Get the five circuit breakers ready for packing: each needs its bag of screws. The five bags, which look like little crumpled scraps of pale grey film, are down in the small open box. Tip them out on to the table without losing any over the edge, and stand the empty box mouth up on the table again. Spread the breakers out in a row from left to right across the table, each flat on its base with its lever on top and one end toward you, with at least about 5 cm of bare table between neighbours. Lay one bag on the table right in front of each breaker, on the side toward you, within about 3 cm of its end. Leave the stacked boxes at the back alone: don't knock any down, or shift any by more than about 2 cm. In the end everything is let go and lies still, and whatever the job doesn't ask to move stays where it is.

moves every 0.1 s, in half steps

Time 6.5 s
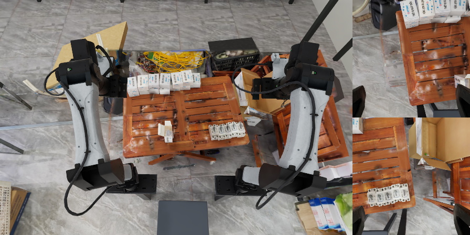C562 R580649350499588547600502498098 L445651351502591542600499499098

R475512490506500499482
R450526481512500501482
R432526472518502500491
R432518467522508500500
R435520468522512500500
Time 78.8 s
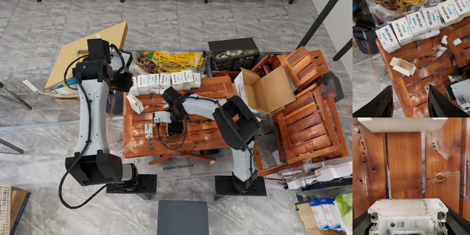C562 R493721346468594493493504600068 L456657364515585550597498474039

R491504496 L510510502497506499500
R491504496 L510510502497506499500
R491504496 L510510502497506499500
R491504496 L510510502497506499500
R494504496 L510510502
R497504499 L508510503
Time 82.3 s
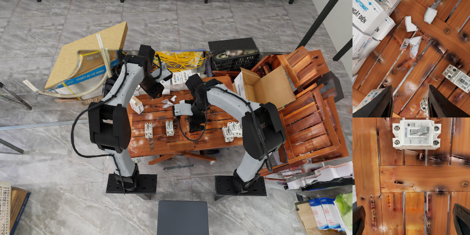C562 R518704346471595491490506599097 L480689373521596516567498426039

R563466493505496509500 L516510528503516510500
R562468493507496510500 L516510528503516510500
R569470490505496509500 L518510531503518510500
R586470488504496507500 L525518532501520511500
R561470492506496508500 L517514525500516509500
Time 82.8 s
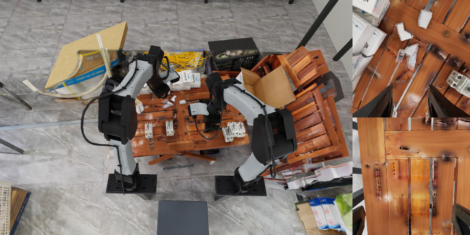C562 R533702345471595491489507599097 L485696376519598510557498418039

R561472492507494510500 L516514523500516509500
R570472487506494508500 L518512527501516511500
R585472486506496508500 L524520526499520512500
R560472490508496507500 L517514520500516509500
R558476491508494507500 L509522518500514509500
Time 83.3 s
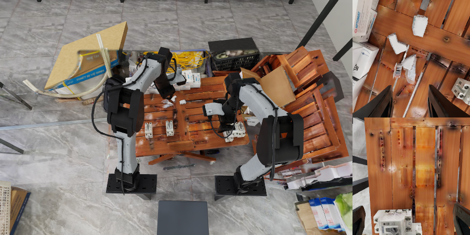C562 R547701345470595490488506599097 L490702379516599505547497412039

R563478488506494508500 L505524520500514509500
R572480488505496506500 L507532519500514509500
R557480489507496505500 L506526517500512509500
R534496492507494505500 L502522517504510507500
R519508493507496505500 L499520521504508504500
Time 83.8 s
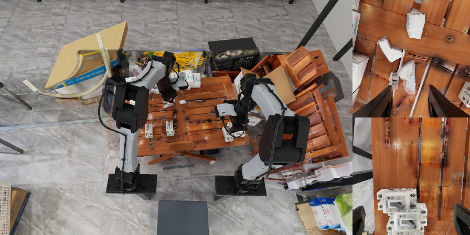C562 R558702343469594490486506599097 L491710379513599500540495408039

R513516491504498504500 L497520517504506504500
R511514495504500504500 L494524510501504506500
R509510495 L492522506501504506500
R509510495 L492522502499504507500
R507510496 L491524500498504505500
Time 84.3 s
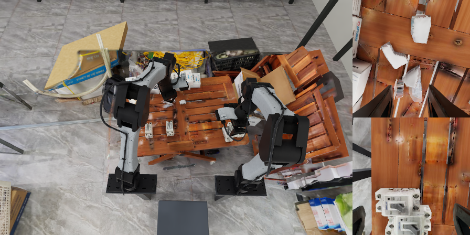C562 R560706343469594490483505598097 L492713381513599502537497407039

R507510496 L493526499498502505500
R508510498 L493526499496502506500
R508506498 L493520499496502506500
R507500496 L491514500498502505500
R505496497 L492508502
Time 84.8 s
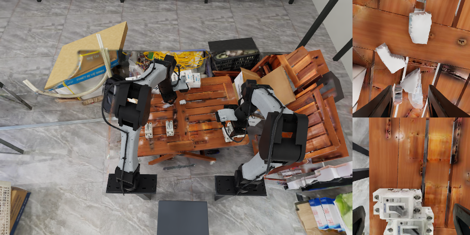C562 R560708342469594490483505598097 L492716381512599500535496406039

R505494497 L492506502
R504494498 L492506502
R504494498 L491506500
R504494500502504504500 L492506502
R504494498 L491504500
R504494500502504504500 L492504502
R504494500502506504500 L492504502
R504494500502506504500 L492504502
R504494500502506504500 L492504502
R504494498502504504500 L492504502
R504494498502506504500 L494504501
R502492499 L496504500
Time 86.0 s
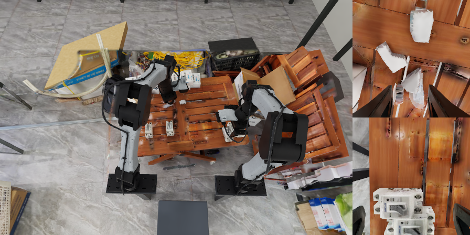C562 R561709342469594489483505598097 L491716381511599500535496406039

R502492499
R502492499
R502492499
R502492499
R500492500
R500492500
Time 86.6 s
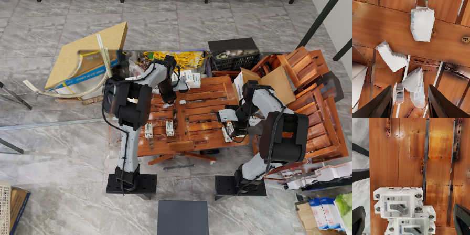C562 R561709342468594490485506599097 L491716381510599500535497406039

R498492501
R498492501
R498492501
R500492500
R500492500
R501458493
R504422485
R504442491507502501500
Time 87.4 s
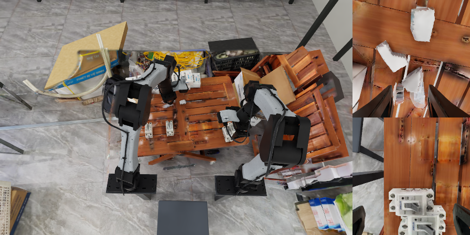C562 R561704338467593487486509599097 L491716381510599500535497406039

R506474512515500499500
R504504507509500500500
R502514499
R502516495
R502514495
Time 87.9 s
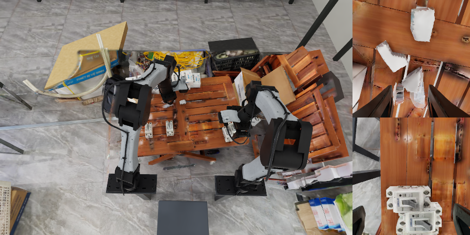C562 R561705339467594490486505599097 L491716381510599500535497406039

R503512496
R501512497
R501512497
R501508497
hold
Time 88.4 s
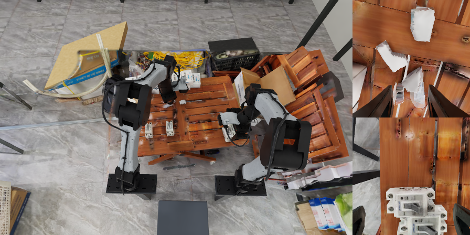C562 R562708338467594491486505599097 L491716381510599500535497406039

hold
hold
R500506500504500489500 L490506503500502500495
R499514498503498480500 L481512507500506500495
R499520494503500471500 L473516509500508500490
R500522491503500467500 L469520509500510500490
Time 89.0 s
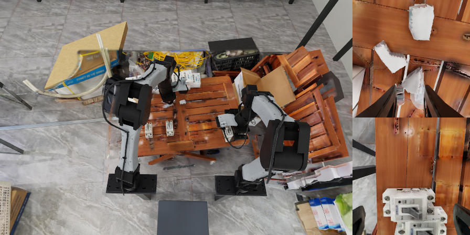C562 R561710338472596493485503599097 L490717381510599500532496405031

R504524491503504470500 L468518512500508500494
R508526494502504472500 L471518508500506500500
R508526498501504479500 L479518506
R506528499501504484500 L483516506
R504528500499504489500 L484516504
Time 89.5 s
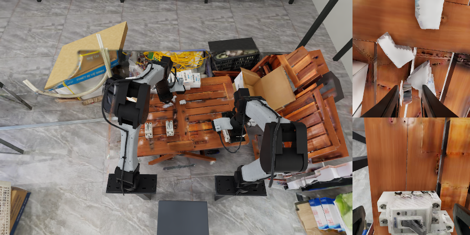C562 R561716338483599496485501599097 L487719383510600500528497404026

R504528498495502491500 L483518502
R502526499495502491500 L485520501
R502524499496502493500 L485520501
R501518497495500494500 L484520499
R501516497495500494500 L484520499
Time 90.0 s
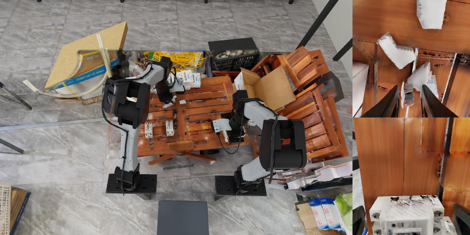C562 R561719339485599496486502599097 L487720383510599500528497404026

R501512497495500494495 L484518499497500499495
R502510499497500495495 L484518499497500499495
R501508497497500495490 L484518499497498499490
R501508497497500495490 L486516498497498499490
R503508496496500493490 L487516497497498499491
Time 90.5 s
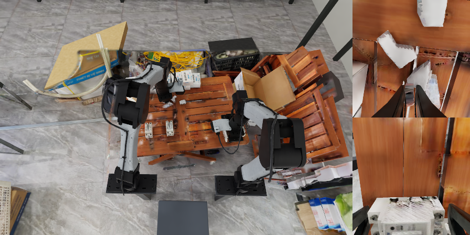C562 R561720339485599496486502599084 L486721383510599500527497404012

R501508497496500493490 L488514499497498499493
R501508497496500493490 L488512499497498499495
R501506497497500495490 L488512499497498499495
R503506496497500495490 L488512499497498499495
R503508496496500496490 L488512499497498499495
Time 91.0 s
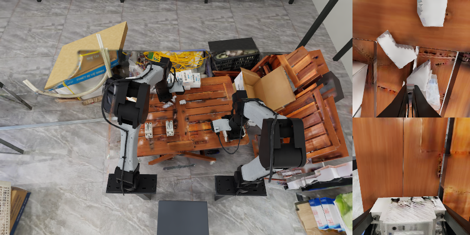C562 R561720339485599496486501599068 L486721383510599500527497404008

R503508496496500496490 L488512499497498499505
R501506497497500495495 L488512499
R501506497497500495495 L488512499
R500496500496500496495 L490486498
R500488504496500496505 L490460498
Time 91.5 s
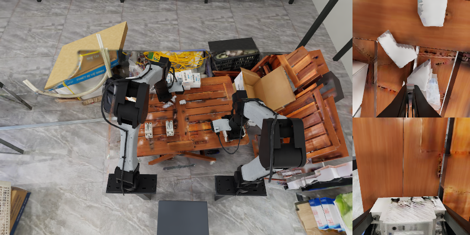C562 R561720339485599496486501599068 L486721383512599500527497404008

R501472511497500495500 L491434500
R499456516 L499410512507500501500
R497434520504500494500 L506396512513500498500
R494418519506500495500 L509388504515500499500
R488398513509500495500 L511380495519500497500
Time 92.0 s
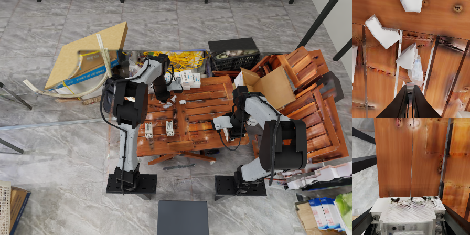C562 R561711337485598490485508599068 L484713378509599490528488405008

R484384513511502495500 L515366490522500495500
R488414515512502496500 L514382502522500495500
R494450519512502496500 L518408509522500495500
R497476513506502495500 L517436512518500495500
R497482508504502496500 L514444506516500496500
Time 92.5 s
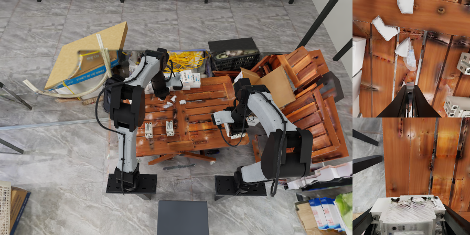C562 R559701337485599493486505599068 L483704377509599493528491404008

R498482510504502496500 L514444506516500496500
R498482510504500496500 L514444506516500496500
R498482510504500496500 L514444506514500497500
R498482510504500496500 L514444506514500497500
R498482510504500496500 L514448506514500497500
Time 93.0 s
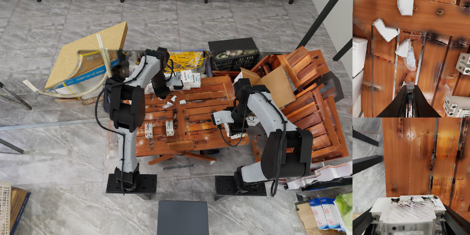C562 R559701337485599493486505599068 L484703377509599494528492404008

R498482510504500496500 L513454507514498497500
R498482510504500496500 L510456506512498496500
R500484509504500496500 L510456506512498496500
R501490506 L510458506512500496500
R502494504 L510458506512500496500
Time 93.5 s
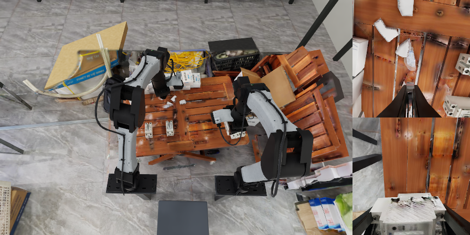C562 R559699338487599494486504599068 L484703377509599495528492404008

R501496502 L510458506512500496500
R501496502 L510458506512500496500
R501496502 L510458506512500496500
R501496502 L510462506512500496500
R501496502 L507474505508498498500
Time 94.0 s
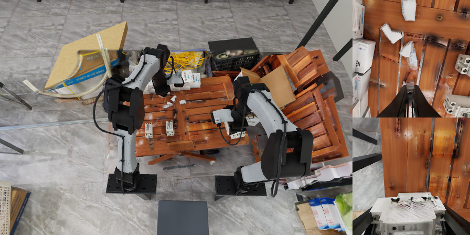C562 R559699338487599494486504599068 L485698378511599499528496404008

R501496502 L503490501
hold
hold
hold
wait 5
R478502505 L491500473500486500500
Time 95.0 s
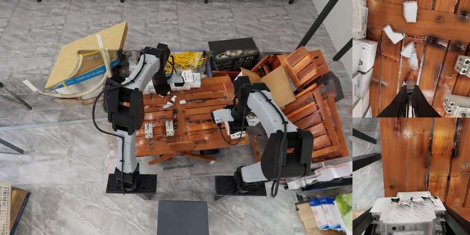C562 R559698339488599495486503599068 L485698378511599500529497404008

R458506510500502500500 L484502446500470500500
R445510515 L477502420499456498500
R443514515498508501500 L475504414497450499500
R441520521498510501500 L474512412496446500500
R440522519496510500500 L473518415496444500500
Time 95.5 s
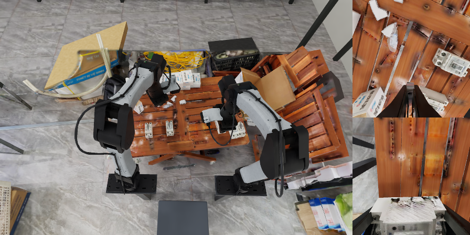C562 R547699340488599496484502599068 L482696362511599506553499415008

R440522519496510500500 L473518415496444500500
R441522521496510500500 L471518416496442500500
R441522521497510499500 L472516418496442500500
R441522521497510499500 L472518418496442500500
R440522519497510499500 L470520419496442500500
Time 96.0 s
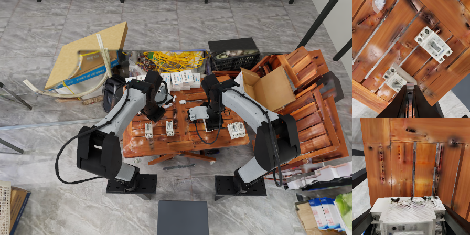C562 R535700343487599496486502599068 L478696343510599510578498437008

R441522521497510499500 L470520419496442502500
R441524521497510499500 L470520419495442503500
R441524521497508499500 L469520417494442501500
R442526518496508497500 L467528421492442502500
R443526520497508499500 L468532424493442504500
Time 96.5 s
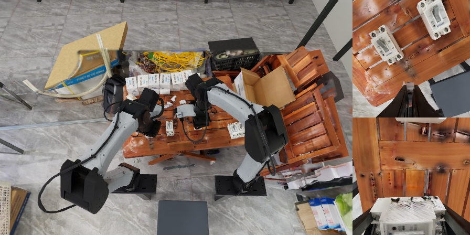C562 R522702346487599496487502599068 L475696327508599514594497466008

R451536518497508499500 L472560449493448504500
R459544516497508499500 L474584471493454504500
R474552511496506497500 L478600493491464505500
R486554507496506497500 L482600500490472507500
R496552504496504497500 L482592505490480507500
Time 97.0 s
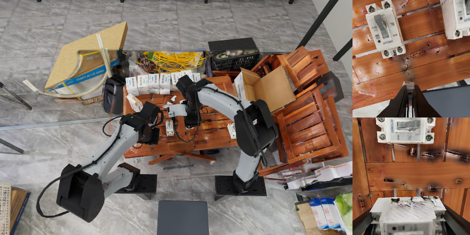C562 R515706349486599498490501599068 L474708325507598518599496487008

R501548497496504496500 L481572494488486508500
R508556489493502495500 L481562489488490508500
R511564486490502494500 L482558491490492507500
R512568485489502492500 L481560489488494508500
R512560485489502492500 L479550486488494508500
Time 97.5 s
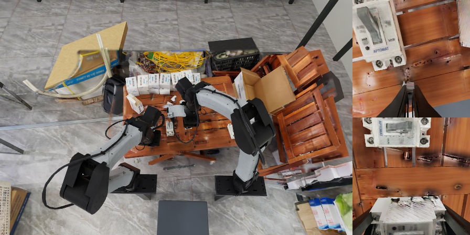C562 R514710351485599500491499600068 L475717326506598517600496491008

R512556485490502494500 L479538486490494507500
R511554486493500495500 L480528488490494507500
R512556483490500494500 L482526487490496507500
R513552482490500494500 L483524488492496506500
R513552482490500494500 L483524488492496506500
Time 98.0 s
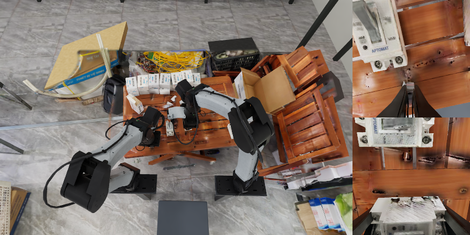C562 R514714351485599499491499600068 L474719326505599516600496492008

R512552483490500494500 L483524488492496506500
R512556483490500494500 L483524488492496506500
R513552482490500494500 L483524488492496506500
R515544481490500494500 L483524488492496506500
R513538482492500493500 L486520489492496506500
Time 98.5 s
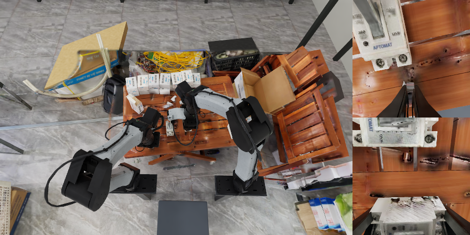C562 R514717351486599499491500600068 L473721325504599514600497493008

R512538483493500495500 L490510494496498504500
R512538485493500495500 L495504498
R513538482490500494500 L495504498
R512536483490500494500 L495504498
R512536483491500496500 L495504498
R512536485493500495500 L495504498
R512534483491500496500 L496504497
R512534483491500496500 L496504497
R512534483491500496500 L496504497
R512534483491500496500 L496504497
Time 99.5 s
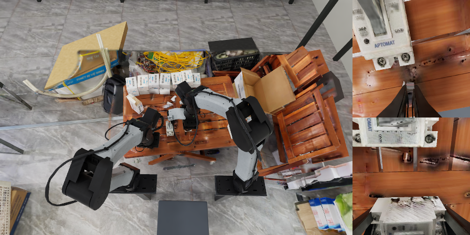C562 R514717351486599499491500600068 L473721325503599513600498494008

R512534483491500496500 L496504497
R511530486493500495500 L496504497
R507520492 L496504497
R503510496 L496504497
R503510496 L496504497
R503510496 L492498506
